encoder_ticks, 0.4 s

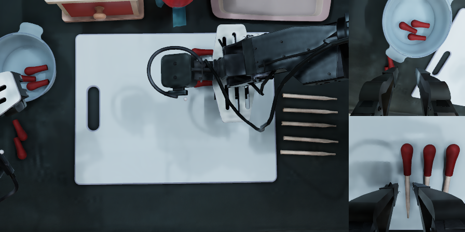R joints 4 11 27 -2 47 6, -25 -109 25, 0 6 -100, 100 0 0, 15. L joints -21 -23 51 4 52 45, -68 242 90, -3 -17 -98, 37 -92 15, 28. Camera -129 -5 714, 7 -2 -100, -2 -100 2
2095,2169,2358,2025,2587,2116,15,1812,1790,2624,2091,2636,2564,28

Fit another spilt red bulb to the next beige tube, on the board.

2095,1918,2527,2037,2567,2137,15,1812,1790,2624,2091,2636,2564,28
